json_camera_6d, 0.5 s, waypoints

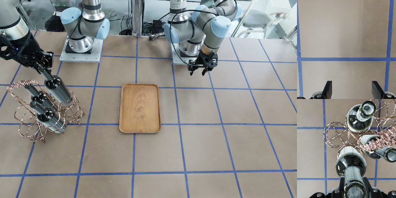R -408 -112 638, -6 49 87, -100 1 -8, 31. L 274 -143 919, -6 50 86, -100 0 -7, 64. Camera 825, 6 -50 -86
{"right": {"position": [-0.408, -0.112, 0.638], "rotation": [0.051, 0.869, -0.492, -0.997, 0.013, -0.079], "gripper": 0.031}, "left": {"position": [0.274, -0.143, 0.919], "rotation": [0.029, 0.866, -0.500, -0.998, -0.004, -0.066], "gripper": 0.064}}

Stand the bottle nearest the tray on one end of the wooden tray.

{"right": {"position": [-0.406, -0.135, 0.599], "rotation": [0.051, 0.863, -0.502, -0.997, 0.014, -0.078], "gripper": 0.000}, "left": {"position": [0.275, -0.143, 0.919], "rotation": [0.029, 0.867, -0.498, -0.998, -0.004, -0.066], "gripper": 0.064}}
